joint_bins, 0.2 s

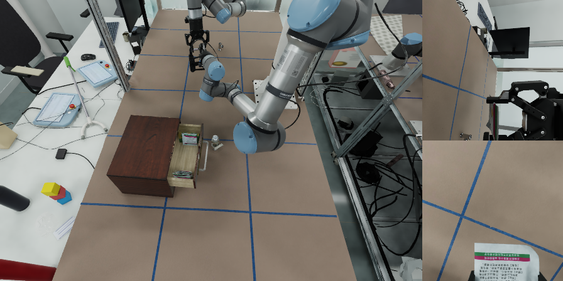R joints 46 -43 99 -101 132 128, 496 -64 270, -8 25 -97, -93 -36 -1, 70. L joints -35 -121 -89 -179 -102 -112, 479 15 309, 31 -91 -27, 8 -25 96, 33. Camera 383 1111 1008, 2 -58 -82, -100 -4 0

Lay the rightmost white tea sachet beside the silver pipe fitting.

128 106 145 128 123 133 88 108 144 109 158 93 138 93
